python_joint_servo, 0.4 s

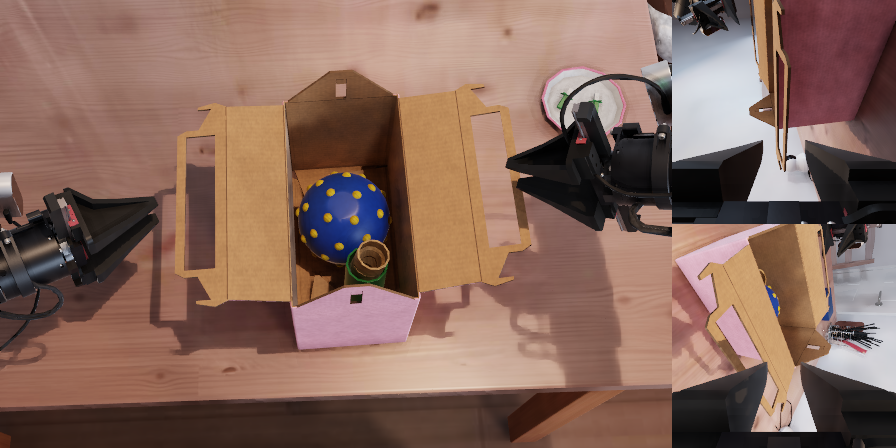R joints 2 81 65 -44 -50 42, 311 -157 236, 29 79 -53, 27 47 84, 30. L joints 12 82 32 17 74 -53, 313 199 174, 44 -88 -17, -2 17 -98, 37. Camera -2 29 885, 39 -2 -92, -4 -100 0
right.servo_j([0.032, 1.411, 1.137, -0.773, -0.876, 0.729])
right.gripper.move(0.030)
left.servo_j([0.204, 1.423, 0.553, 0.289, 1.284, -0.921])
left.gripper.move(0.037)

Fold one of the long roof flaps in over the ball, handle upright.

right.servo_j([-0.136, 1.403, 0.990, -0.579, -1.092, 0.568])
right.gripper.move(0.035)
left.gripper.move(0.036)
